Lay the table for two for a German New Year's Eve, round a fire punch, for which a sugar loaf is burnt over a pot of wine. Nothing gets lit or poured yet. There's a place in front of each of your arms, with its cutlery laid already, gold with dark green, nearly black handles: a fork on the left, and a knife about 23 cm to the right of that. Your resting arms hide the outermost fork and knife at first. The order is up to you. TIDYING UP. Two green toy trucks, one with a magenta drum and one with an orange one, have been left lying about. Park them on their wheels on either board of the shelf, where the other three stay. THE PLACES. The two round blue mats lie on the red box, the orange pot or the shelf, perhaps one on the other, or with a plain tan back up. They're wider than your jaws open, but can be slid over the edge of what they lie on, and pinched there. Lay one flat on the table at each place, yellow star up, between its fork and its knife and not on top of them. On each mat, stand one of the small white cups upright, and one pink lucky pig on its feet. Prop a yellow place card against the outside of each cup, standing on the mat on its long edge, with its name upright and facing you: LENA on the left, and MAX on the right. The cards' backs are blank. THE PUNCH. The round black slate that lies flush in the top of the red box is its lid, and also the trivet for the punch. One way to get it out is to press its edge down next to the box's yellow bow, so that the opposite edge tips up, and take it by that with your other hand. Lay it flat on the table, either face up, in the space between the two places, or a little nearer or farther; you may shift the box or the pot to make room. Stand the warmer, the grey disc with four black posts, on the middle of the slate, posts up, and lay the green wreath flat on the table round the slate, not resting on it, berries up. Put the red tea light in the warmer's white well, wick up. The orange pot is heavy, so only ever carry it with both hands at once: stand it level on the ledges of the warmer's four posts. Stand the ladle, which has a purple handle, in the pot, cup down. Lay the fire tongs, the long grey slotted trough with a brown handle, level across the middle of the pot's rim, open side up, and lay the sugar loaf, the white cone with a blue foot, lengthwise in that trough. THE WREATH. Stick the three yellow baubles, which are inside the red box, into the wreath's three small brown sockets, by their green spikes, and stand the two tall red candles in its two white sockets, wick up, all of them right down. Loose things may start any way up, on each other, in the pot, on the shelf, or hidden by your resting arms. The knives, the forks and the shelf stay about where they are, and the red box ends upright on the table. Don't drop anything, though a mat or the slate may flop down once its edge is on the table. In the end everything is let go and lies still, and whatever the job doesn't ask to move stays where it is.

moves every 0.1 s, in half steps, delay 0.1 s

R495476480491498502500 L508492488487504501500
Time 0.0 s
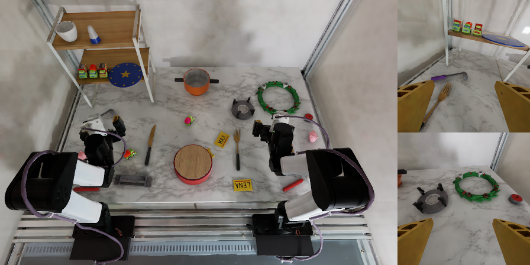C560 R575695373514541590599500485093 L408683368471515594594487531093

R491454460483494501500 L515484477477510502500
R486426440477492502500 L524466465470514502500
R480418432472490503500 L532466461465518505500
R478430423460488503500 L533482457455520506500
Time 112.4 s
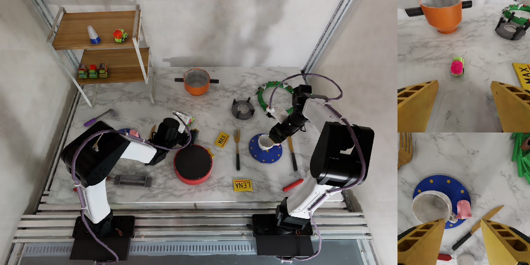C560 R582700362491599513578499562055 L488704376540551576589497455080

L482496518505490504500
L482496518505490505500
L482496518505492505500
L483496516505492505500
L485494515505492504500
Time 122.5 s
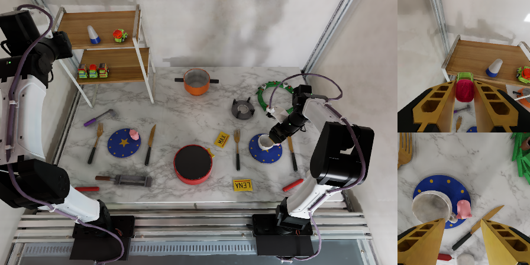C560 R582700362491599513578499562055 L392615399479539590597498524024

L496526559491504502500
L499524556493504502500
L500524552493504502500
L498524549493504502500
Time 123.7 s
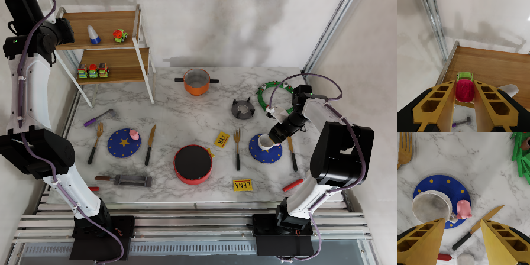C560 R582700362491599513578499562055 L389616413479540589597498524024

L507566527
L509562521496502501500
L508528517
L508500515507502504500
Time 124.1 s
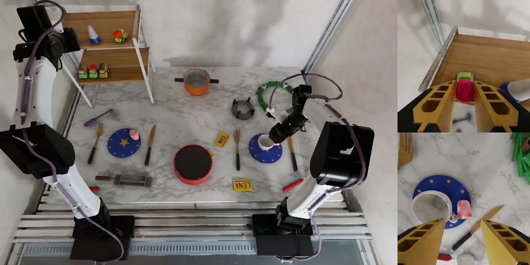C560 R582700362491599513578499562055 L388626415479545587597498524024

L509500513505502504500
L509500511505504504500
L509500511505504504500
L509500511505504504500
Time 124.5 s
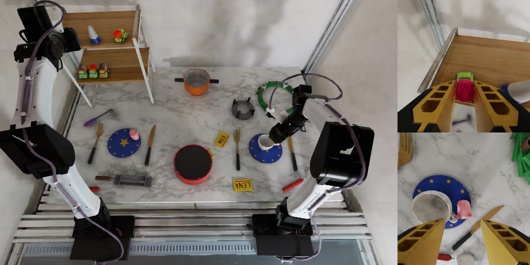C560 R582700362491599513578499562055 L388626415479544587597498524024

L508500509
L507500504
L504500501
hold
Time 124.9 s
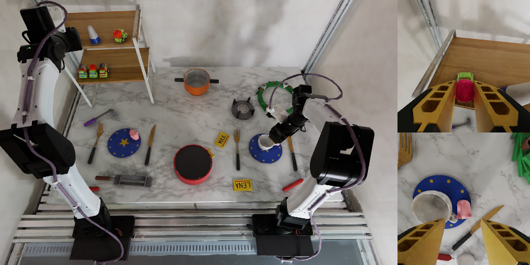C560 R582700362491599513578499562055 L389626416480542588597499523024

hold
hold
hold
L501500498500500500524
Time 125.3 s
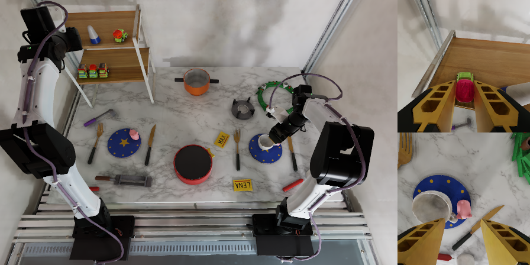C560 R582700362491599513578499562055 L390626417480542589597499522024

L501500498500500500524
L501500498500500500515
L501494498
L501492498
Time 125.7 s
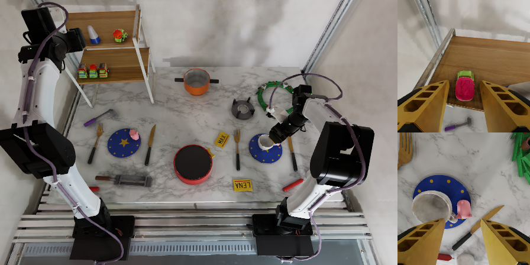C560 R582700362491599513578499562055 L390627417480543588597499522047

L501494498
L503490488
L504486480
L506490471498498499500
L507498469494498498500
L506502471492500498500
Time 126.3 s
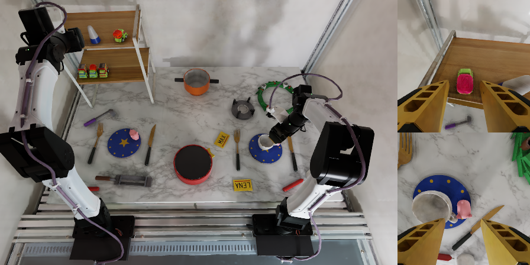C560 R582700362491599513578499562055 L390624414480541589598499522047

L506508473492500498500
L508508473492500498500
L509506476494500498500
L522504475496506499500
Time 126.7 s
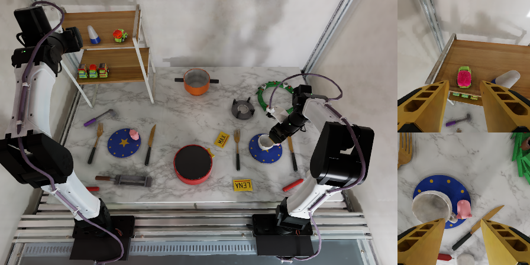C560 R582700362491599513578499562055 L391621410480540590598499522047

L535506472497512497500
L549504474500520500500
L556496479505526504500
L574498488509532505500
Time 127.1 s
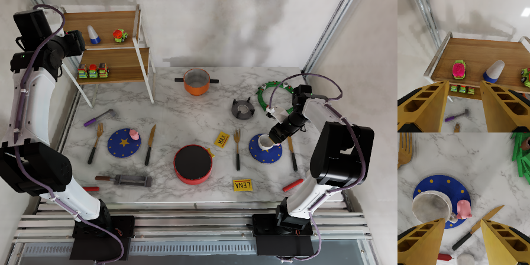C560 R582700362491599513578499562055 L396621405485540590599499517047

L586498497515538504500
L568504517512530501500
L543508533508520500500
L516502532506508500500
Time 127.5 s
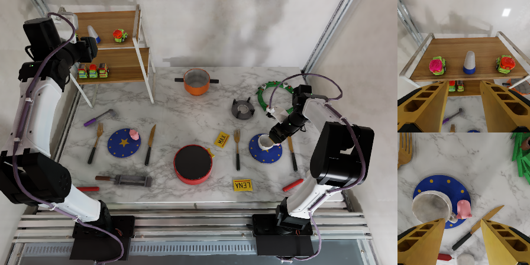C560 R582700362491599513578499562055 L407621403498536593600500502047

L506510529
L503516526
L502520523
L502522523
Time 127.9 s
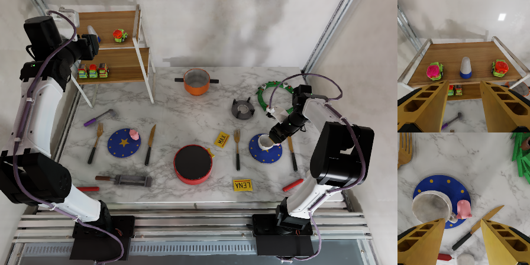C560 R582700362491599513578499562055 L409619404500533594600501500047

L502522523
L500522521
L500514515
L500498506
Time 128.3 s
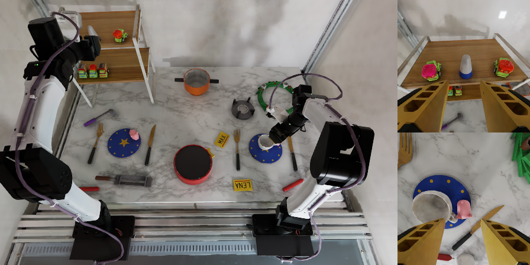C560 R582700362491599513578499562055 L409623407500536593600500500047

L502488501
L500486500
L500488500
L500492500
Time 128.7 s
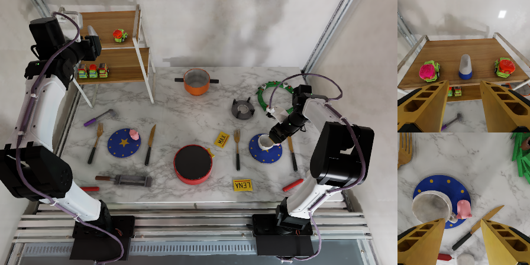C560 R582700362491599513578499562055 L409622407501535594600500499047

hold
hold
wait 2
L499504516
L499508533502500499500
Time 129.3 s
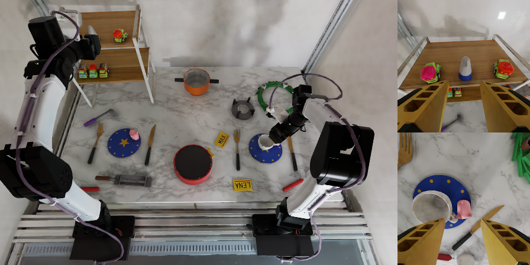C560 R582700362491599513578499562055 L409621408501534594600500499047

L500514546
L500524546
L500522544
L500516537
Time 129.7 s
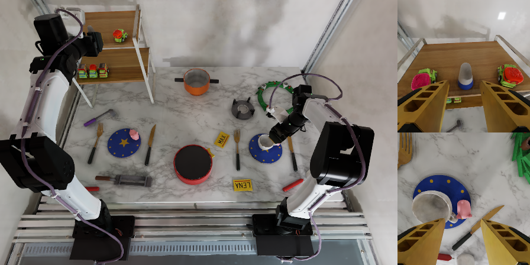C560 R582700362491599513578499562055 L409624414501534594600500499047

L499508533500498500500
L498508529
L497508518
L495510509
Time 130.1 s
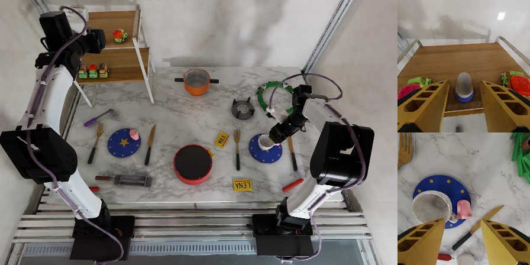C560 R582700362491599513578499562055 L409625419502533594600501498047

L495510503
L495510503
L495510503
L493510502
L493510502
L495510503
L496508501
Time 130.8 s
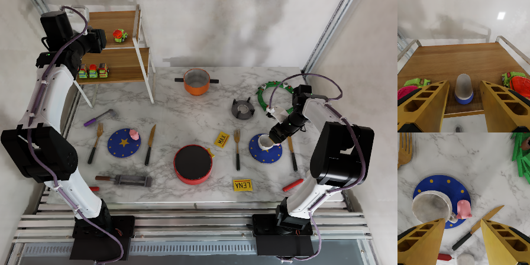C560 R582700362491599513578499562055 L410625420502533594600501498047

L496504501
L496502499
hold
hold
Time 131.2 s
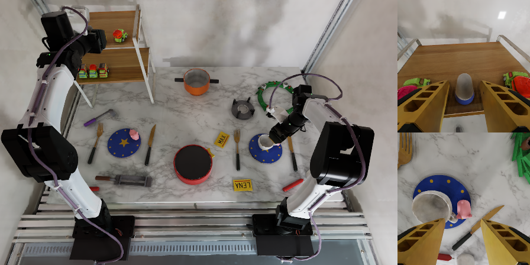C560 R582700362491599513578499562055 L409626420501534594600501498047

hold
hold
L500502500499500498494
L500502500499500498494
L500502500499500498488
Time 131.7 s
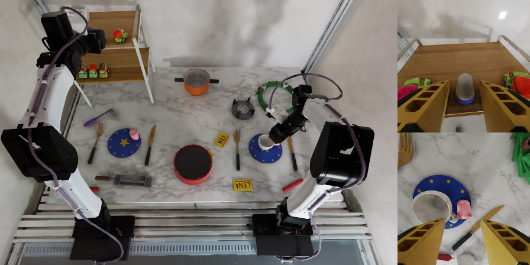C560 R582700362491599513578499562055 L409626420501534594600501499043

L500502500500500500488
L500502500500502500488
L500502500500502500488
L500502500500502500488
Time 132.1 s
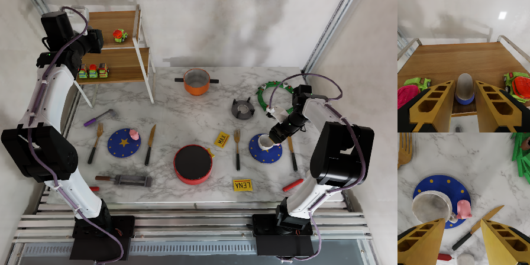C560 R582700362491599513578499562055 L409626420501534594600500499028

L500502500500500500488
L500502500500500500494
L500502500500500500494
L498502499498500499494
